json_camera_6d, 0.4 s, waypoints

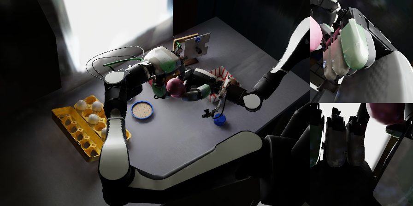R 80 -39 984, -78 -4 -63, 50 56 -66, 52, tips 35 109 80, 40 32 86, 23 72 13, 39 70 2, 56 70 -11. L 60 -57 958, 58 60 55, 61 -77 19, 52, tips 22 -112 78, 21 -33 82, 15 -74 14, 32 -74 2, 48 -75 -9. Camera 959, 0 -63 -78
{"right": {"position": [0.080, -0.039, 0.984], "rotation": [-0.374, 0.828, 0.418, 0.503, 0.560, -0.659], "gripper": 0.052, "thumb": [0.035, 0.109, 0.080], "index": [0.040, 0.032, 0.086], "middle": [0.023, 0.072, 0.013], "ring": [0.039, 0.070, 0.002], "little": [0.056, 0.070, -0.011]}, "left": {"position": [0.060, -0.057, 0.958], "rotation": [-0.534, -0.223, 0.816, 0.613, -0.767, 0.192], "gripper": 0.052, "thumb": [0.022, -0.112, 0.078], "index": [0.021, -0.033, 0.082], "middle": [0.015, -0.074, 0.014], "ring": [0.032, -0.074, 0.002], "little": [0.048, -0.075, -0.009]}}

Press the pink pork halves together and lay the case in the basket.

{"right": {"position": [0.078, -0.035, 0.976], "rotation": [-0.370, 0.835, 0.407, 0.529, 0.550, -0.646], "gripper": 0.005, "thumb": [0.035, 0.110, 0.080], "index": [0.040, 0.032, 0.086], "middle": [0.023, 0.072, 0.013], "ring": [0.039, 0.070, 0.001], "little": [0.056, 0.070, -0.011]}, "left": {"position": [0.068, -0.055, 0.960], "rotation": [-0.480, -0.226, 0.848, 0.573, -0.813, 0.107], "gripper": 0.004, "thumb": [0.022, -0.113, 0.078], "index": [0.021, -0.033, 0.082], "middle": [0.015, -0.074, 0.014], "ring": [0.032, -0.074, 0.002], "little": [0.048, -0.075, -0.009]}}
